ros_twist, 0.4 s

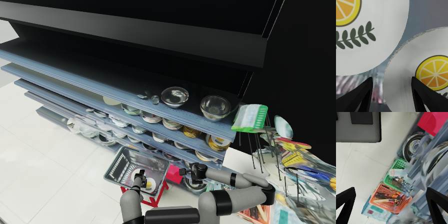R 298 -169 -71, 0 2 -100, 100 1 0, 89. L 388 251 -443, 11 -1 -99, -8 -100 0, 48. Camera -98 -1 996, 69 -1 -72, -4 -100 -3

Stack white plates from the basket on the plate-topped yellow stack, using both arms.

right_twist: {linear: {x: 0.000, y: 0.000, z: 0.000}, angular: {x: 0.00, y: 0.00, z: 0.00}}
right_gripper: {position: 0.089}
left_twist: {linear: {x: -0.009, y: -0.004, z: -0.010}, angular: {x: 0.00, y: 0.00, z: 0.00}}
left_gripper: {position: 0.049}
